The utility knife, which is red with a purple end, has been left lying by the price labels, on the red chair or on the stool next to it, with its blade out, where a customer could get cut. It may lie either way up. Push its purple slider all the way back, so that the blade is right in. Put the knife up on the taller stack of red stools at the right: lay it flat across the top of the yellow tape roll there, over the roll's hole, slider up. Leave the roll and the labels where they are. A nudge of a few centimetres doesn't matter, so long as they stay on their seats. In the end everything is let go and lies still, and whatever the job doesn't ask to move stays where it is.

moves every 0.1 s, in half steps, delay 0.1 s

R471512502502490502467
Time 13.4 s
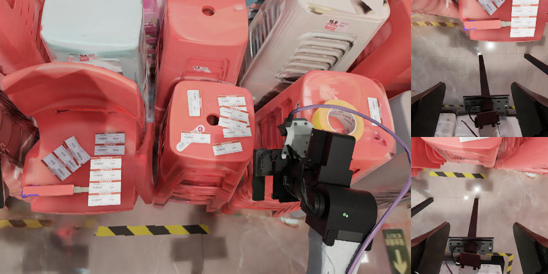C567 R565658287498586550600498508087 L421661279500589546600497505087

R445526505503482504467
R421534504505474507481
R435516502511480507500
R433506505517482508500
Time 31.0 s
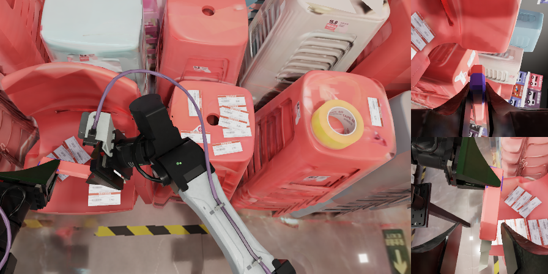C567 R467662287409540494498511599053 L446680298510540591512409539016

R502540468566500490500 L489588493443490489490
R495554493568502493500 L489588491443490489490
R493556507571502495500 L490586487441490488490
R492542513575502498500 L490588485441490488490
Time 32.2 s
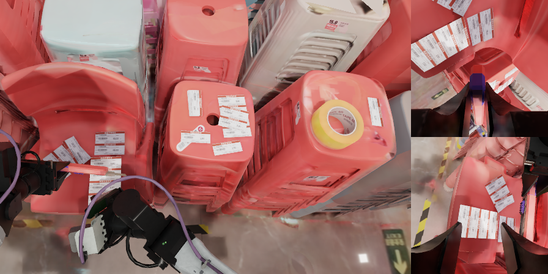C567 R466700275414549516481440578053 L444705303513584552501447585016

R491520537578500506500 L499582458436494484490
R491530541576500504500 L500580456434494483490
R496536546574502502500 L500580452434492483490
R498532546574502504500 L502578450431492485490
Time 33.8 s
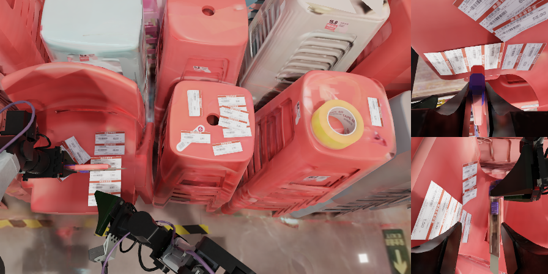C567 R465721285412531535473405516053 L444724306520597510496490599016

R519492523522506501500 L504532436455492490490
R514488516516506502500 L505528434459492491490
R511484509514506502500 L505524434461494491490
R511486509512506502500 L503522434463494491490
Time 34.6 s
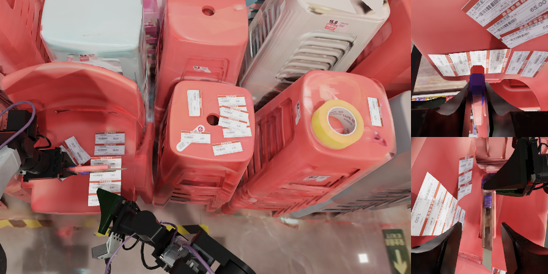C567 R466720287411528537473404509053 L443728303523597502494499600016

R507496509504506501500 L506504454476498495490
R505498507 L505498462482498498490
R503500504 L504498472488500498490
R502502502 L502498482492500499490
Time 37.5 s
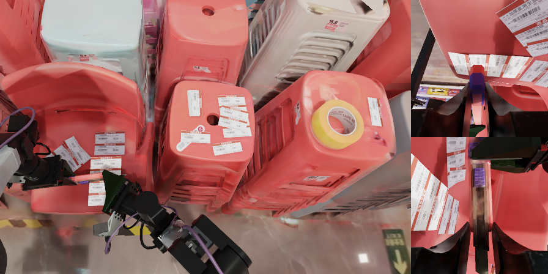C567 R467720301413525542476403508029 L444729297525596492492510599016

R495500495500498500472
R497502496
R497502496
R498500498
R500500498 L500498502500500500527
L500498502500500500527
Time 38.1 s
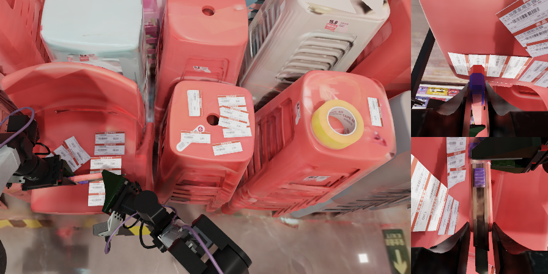C567 R467720301413526542475403508029 L444729297525596492492510599018

L500498502500500500522
R501492504
R501488504 L528488504
R501488504 L556478507
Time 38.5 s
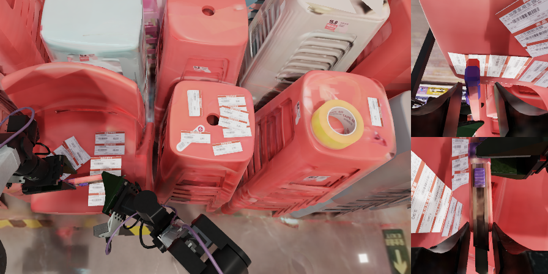C567 R467721300413527540474404509029 L444729297525596492492510599042

R501490504 L563472508
R501490504 L575462512
R501490504 L573454513502494500500
R501490504 L563454512500492500500
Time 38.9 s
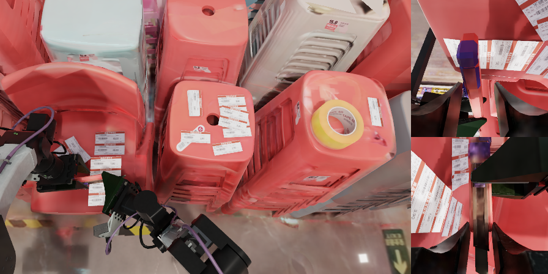C567 R467721300413527540474404509029 L454727298525597492496510599042

R499490504 L542462505498492500500
R499490504 L516470500498490500500
R500492502 L503478494496492499500
R500494502 L501480494496494499500
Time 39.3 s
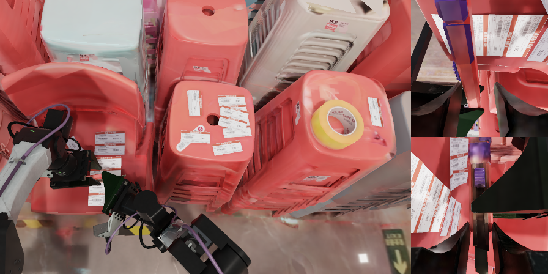C567 R467721300413526541475404508029 L461725300525597493495509599042

R500496500 L499480494498494500476
L501480494498494500476
L501480496498496500485
L500486500
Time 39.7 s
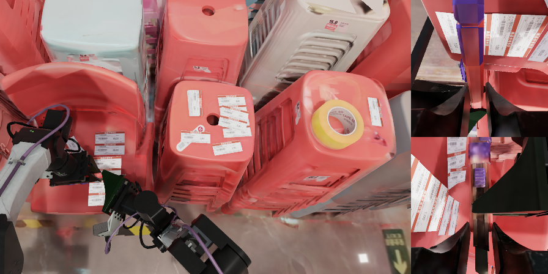C567 R467720301413525542476403508029 L461723299525597492493510599018

L500492502
hold
L494508497
L486514498
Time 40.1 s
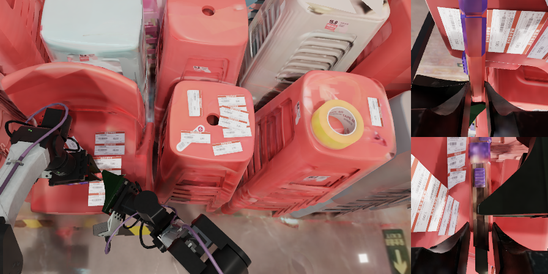C567 R467720301413525542476403508029 L461722299525597492492510599018

L472520496
L456524494
L448528493
L450530494
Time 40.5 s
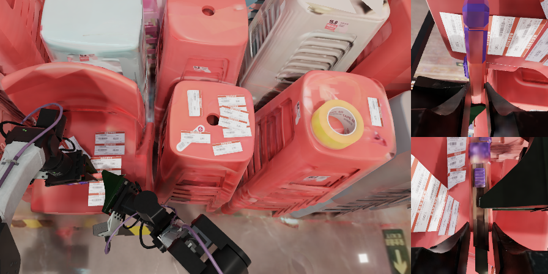C567 R467720301413525542476403508029 L457723299526596491490512599018

L459528493504506502500
L471528494504508502500
L468528496503506504500
R504500502 L468528498503506506500
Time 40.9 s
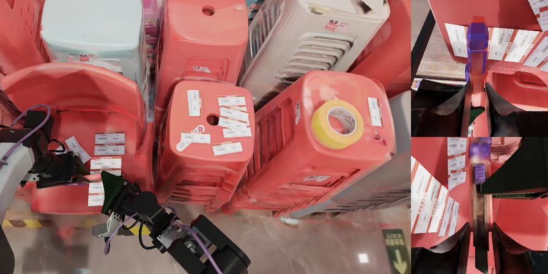C567 R466720300413525542475403508029 L454723298528596491490512599018

R504500502 L466530498503506506500
R504500502 L464532497503506506500
L462534497503506506500
L464534497503506506500
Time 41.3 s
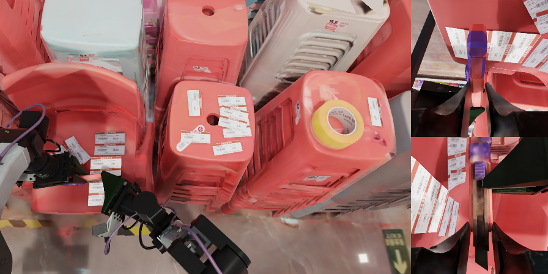C567 R466720300413525542475403508029 L451723298529595492490512599018

L470532498503506508500
L476532499503506508500
L480532499503506508500
L480532499503506508500
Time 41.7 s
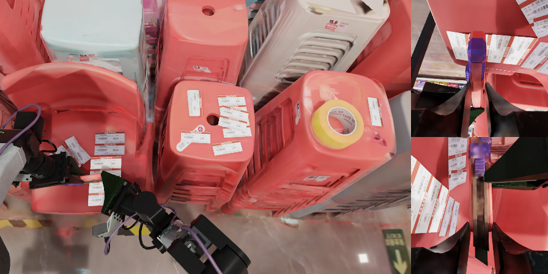C567 R466720300413526541475403508029 L450723298529595492491511599018

L480530499501506508500
L480530499501504508500
R500496502 L482528500501504508500
R500494502 L484526500501502508500
R498492504 L490518501501502506500
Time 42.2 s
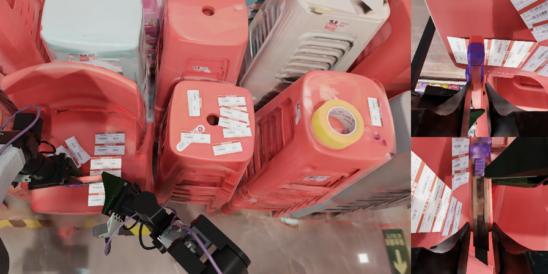C567 R467722300413528541474404509029 L448725297528596492492510599018

R498488504 L494514503
R496486503 L496510503
R496486503 L496508503
R496486503 L498508502
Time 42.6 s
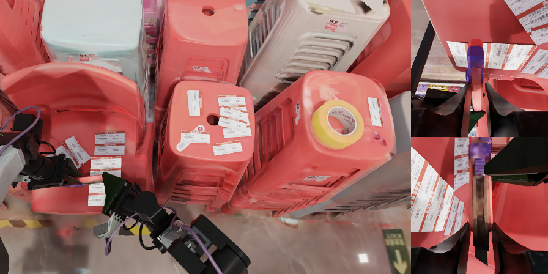C567 R467722300413528541473404510028 L448726297527596493493510599018

R496486503 L498508502
R496486503 L498508500
R496486503 L498506500
R496486503 L500506500
R496486501 L500506500
R496486501 L500506500
R496486501 L500506500
R496486501 L500506500
R496486501 L500506500
R496486501 L500506500
R496486501 L500504500
R496486503 L500504500
R496486501 L500504500
R496486501 L500504500
R496486501 L500504500
R496486503 L500504500
R496486503 L518494502498502518500
R496486503 L534484502496502534500
R496486501 L546480506496502548500
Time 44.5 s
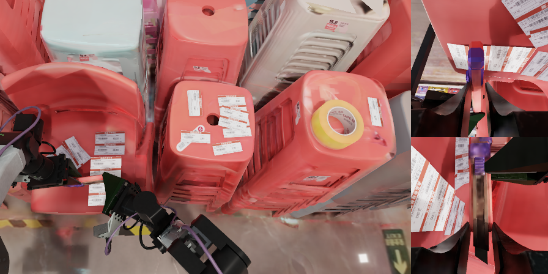C567 R467722300414529542473404510028 L448726298523597493493509599018

R494484499503498504490 L554478503493502552500
R487484492503494504490 L552482491490498547500
R483486488503492504490 L546488486488496543500
R481486488501490504490 L537492483489496541500
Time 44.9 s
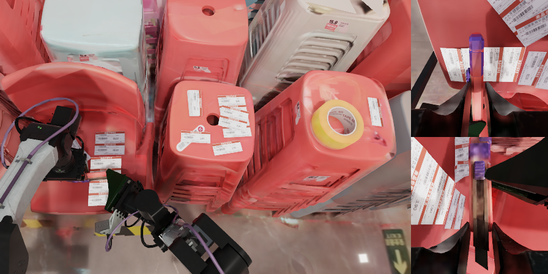C567 R469722302416529545473404510028 L451725301486599494495506600018

R483486488501490504490 L533494482489496541500
R483486488501492504490 L533494482491494523500
R483484490503492506490 L532496484493492507500
R485482492503494506490 L520498484495492493500
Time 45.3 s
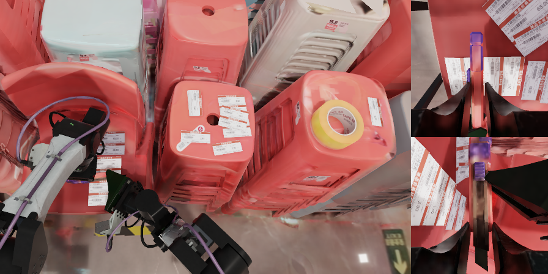C567 R469723302415530543472404511028 L451724300464593491495508600018

R488482496503496504490 L511502489498492486500
R494484501503498504490 L503506490498494484500
R496484503503500504490 L495510491500494482500
R501478510507502507490 L490506497502496482500
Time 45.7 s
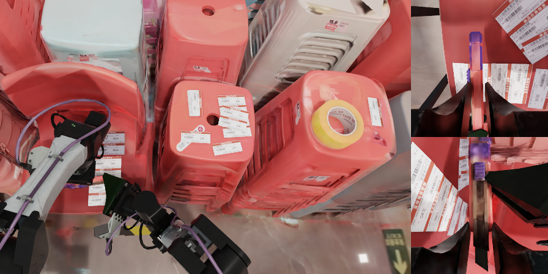C567 R466724298413531538471405512029 L449726296462591485494513599018

R506472519509506507490 L487500506508496483500
R509472523509508507490 L490496513510498485500
R507472523509508507490 L506490513512500485500
R507472523509508507490 L512488514512500485500
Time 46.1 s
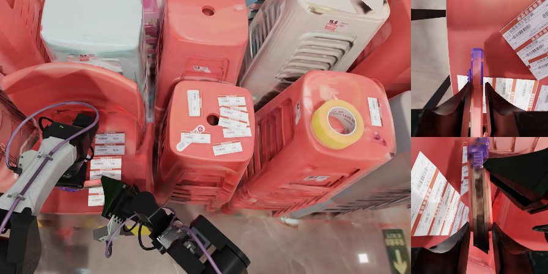C567 R466724298413531537471405512029 L444728295463591483493515599018

R506472519509506507490 L511488511512500485500
R502472516509506507490 L507488509510498483500
R500472514509506507490 L505486505508498485500
R500472514509506507490 L502486502506498485500
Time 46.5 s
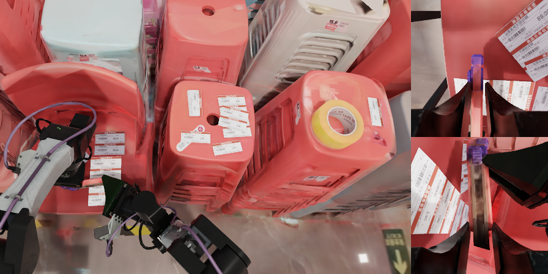C567 R466724298413531538471405512029 L443729296463592486493512599018

R500474512509506507490 L504486501506498487500
R501476510509504507490 L506488499504498486500
R499476508507502507490 L513484496504498486500
R499476508507502507490 L517482494502500488500
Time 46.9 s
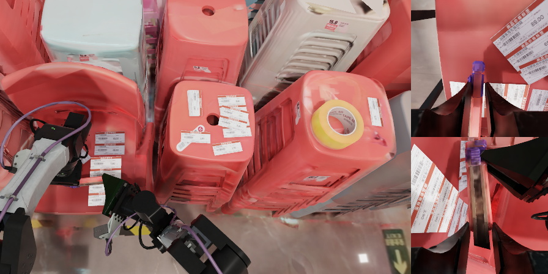C567 R467724299413531540471405511029 L441729297464592488492510599018

R497478506507502507490 L517482492502500488500
R497478506507500507490 L517480490502500488500
R497478506505500507490 L517482490500500488500
R498482504505500507490 L517484490498500488500
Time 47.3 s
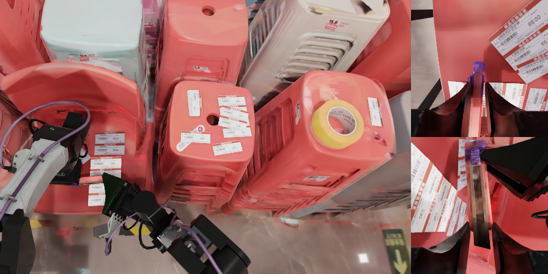C567 R467723300413529540472404510029 L441728298464593490492508599018

R498486502 L516492488495500489500
R500490502 L516496488495500491500
R500492502 L514496488495500493500
R500492502 L514496488495502493500
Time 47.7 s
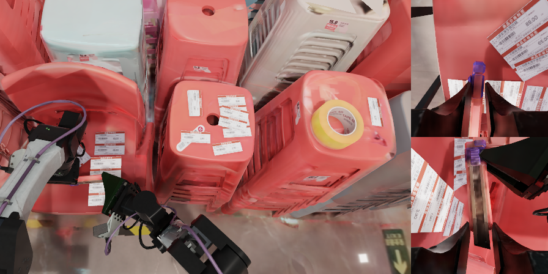C567 R467722300413528541473404509029 L440727298466594490491507599018

R498492500 L512498487495502495500
R498492500 L511498489495502495500
R498494498 L509498489
R496494498 L507498489
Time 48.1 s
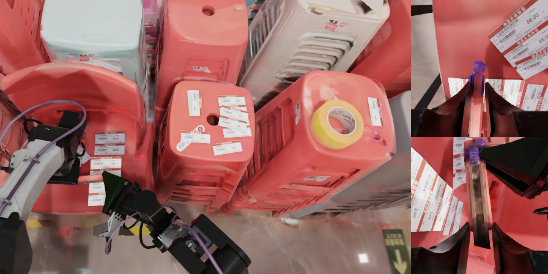C567 R467722300413528541473404509029 L441727298468594490492508599018

R496494498 L507498491
R496494498 L505498493
R498494500 L505498495
R498494500 L504498497
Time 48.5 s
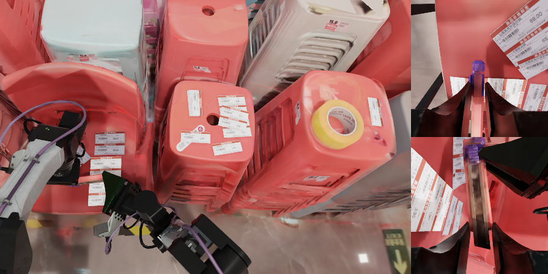C567 R467722300413528541474404509029 L441727297468594489492509599018

R500494500 L504498497
R498494500 L504498499
R500494500
R500494502
R500494502
R500494502
R500494500
R500494502 L502500502502500500530
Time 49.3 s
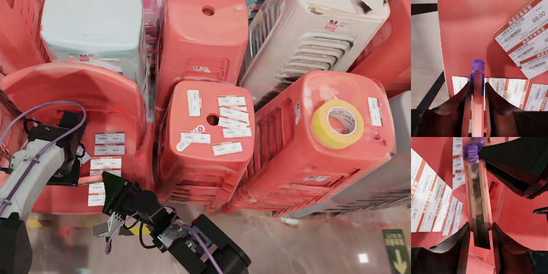C567 R467722300413528541474404509029 L441727297468594488492510599018

R500494502 L502500502502500500530
R502504500 L489472509505498495519
R511564489484500482490 L462442515507494491500
R512582485481500477490 L455416518508494485500
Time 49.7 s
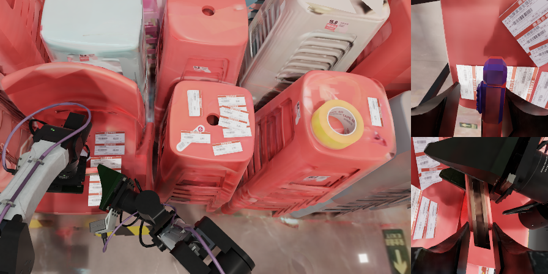C567 R465710302411514543485401500029 L447726295478596485495514599048

R514586488481500477490 L455418520509494489500
R548552488472512486490 L450408510518496498506
R580518486462520495490 L448404495524498505506
R611484486455528506490 L442398480529498510500
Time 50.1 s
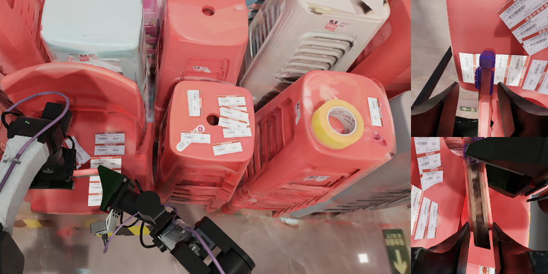C567 R468712300411517543484401505029 L445714295487599489495511599054

R625446500456536516490 L433398471533496512500
R630446507455540520490 L429412457530494514500
R631474503447538517490 L428424452528494516500
R624504508446536511490 L438456468518494516500
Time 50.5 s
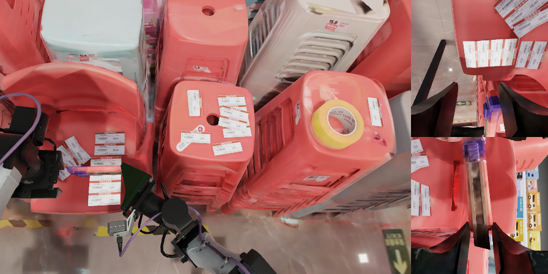C567 R483693300415507552501401514029 L441699290489599503495496600054

R608526504445532507490 L449480491512494516500
R595542498445526503490 L456500510508494517500
R568562493450518498490 L458508515506492517500
R569558493452518500490 L458506517506492517500
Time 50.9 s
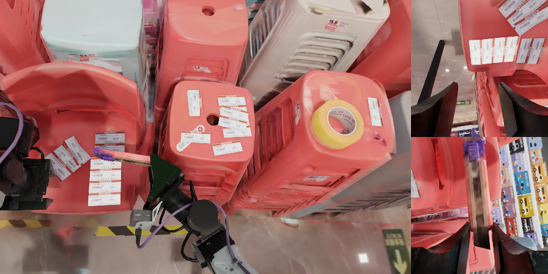C567 R500681303424503565518405525029 L439694285489599507495492600054

R572554491451518502490 L457506519508492517500
R586540493451522506490 L459504517508492515500
R564540490457514503490 L465504518508494515500
R558538489457512505490 L475498519508496513500
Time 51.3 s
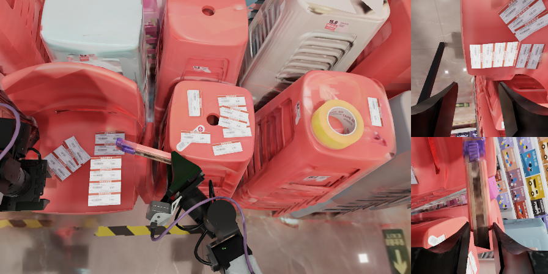C567 R511678303430505571526409531029 L437695285486599506493493599054

R559534494455512506490 L484498514507498509500
R575514496456516510490 L491498509505498505500
R555506495464512510490 L497498506
R551506493464510512490
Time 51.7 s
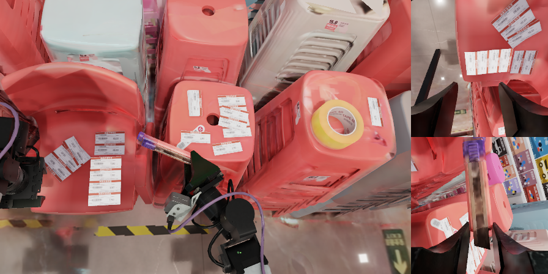C567 R523674304437508578536415538029 L434695287481598510493489599054

R556514491460510513490
R571510493458516517490
R554510491464512513490
R550508488464510515490
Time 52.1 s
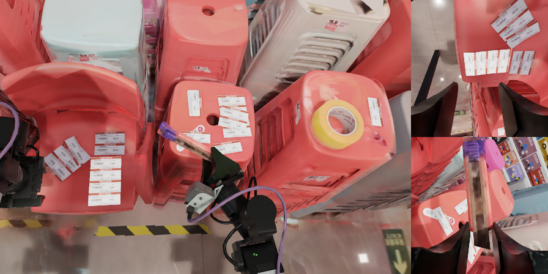C567 R534670305444509582546421540029 L434695287481598510493489599054

R556512489461510517490
R572504491459514519490
R550508488464510515490
R544510486463508517490
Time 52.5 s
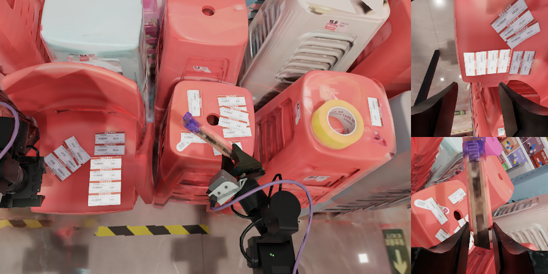C567 R545664307451511586555427541029 L434695287481598510493489599054

R552516487459510521490
R570512491456514525490
R549522492461510521490
R543532492459508523490
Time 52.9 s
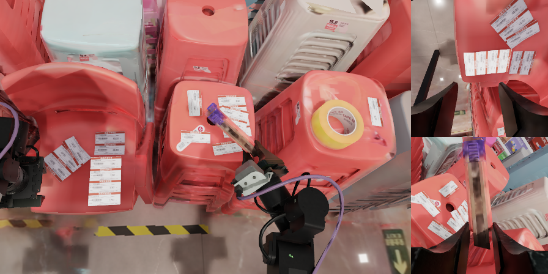C567 R556657307458513590563434539029 L434695287481598510493488599054

R550536490456508527490
R567522495456514529490
R549524492460510525490
R541528491460508527490
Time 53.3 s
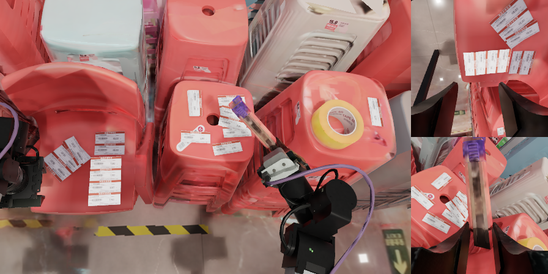C567 R567654309464517592571442539029 L434695287481598510493488599054

R548532490458510531490
R568526493457514533490
R548530490462512529490
R542534489462510531490
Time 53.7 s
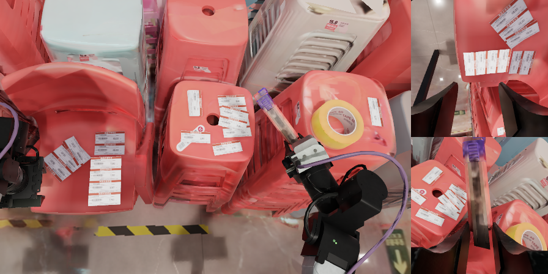C567 R579650310471521593579450536029 L434695287481598510493488599054

R544534490459510535490
R563528494459514537490
R546536490461512533490
R540542489461510535490
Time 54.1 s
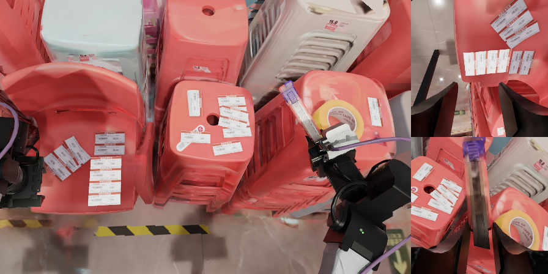C567 R591647312477526594585459533029 L434695287481598510493488599054

R541544491461510537490
R561536496461514539490
R546544490463512536490
R539554491463512540490
